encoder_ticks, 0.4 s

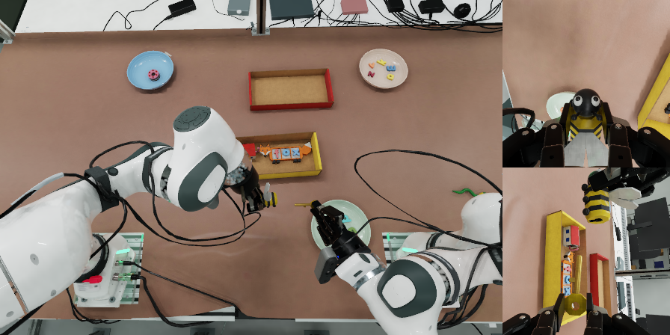R joints 118 -16 -15 -167 -90 113 69, 119 -142 203, 80 42 -43, 47 -1 88, 28. L joints 8 -23 -73 -137 -58 129 -129, 139 16 229, -21 -33 -92, 95 14 -26, 35. Camera -12 26 938, 33 2 -94, -1 -100 -2
3395,1861,1873,147,1028,3339,2835,28,2140,1782,1216,488,1387,3521,575,35

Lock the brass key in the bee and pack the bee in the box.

3367,1914,1886,180,939,3273,2748,0,2155,1802,1197,503,1388,3534,574,0
